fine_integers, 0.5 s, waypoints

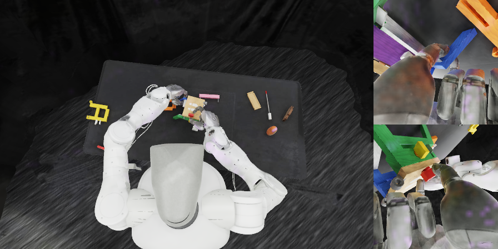R 450 -45 128, 34 64 -69, -89 45 -2, 29, tips -46 -76 199, -43 -112 198, -24 -78 98, -3 -82 92, 18 -87 80. L 576 6 41, -6 -33 -94, 97 -23 2, 10, tips -40 84 192, -41 101 193, -25 75 101, -5 78 96, 15 80 86. Camera 42 -27 1288, 30 1 -96, 2 -100 -1
44989,-4524,12783,-12580,20310,5215,2911,-4564,-7637,19850,-4297,-11248,19846,-2361,-7799,9816,-262,-8160,9186,1753,-8666,8024,57619,607,4101,22749,17849,-3776,974,-4014,8371,19222,-4130,10078,19279,-2542,7490,10056,-518,7759,9597,1522,8040,8578

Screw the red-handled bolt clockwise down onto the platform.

43759,-6927,15586,-13336,20035,4999,3145,-4531,-7694,19830,-4271,-11171,19821,-2362,-7800,9815,-267,-8167,9178,1753,-8666,8024,57619,602,4101,22748,17858,-3778,0,-4033,8335,19243,-4130,10079,19279,-2544,7492,10053,-518,7760,9597,1516,8051,8569
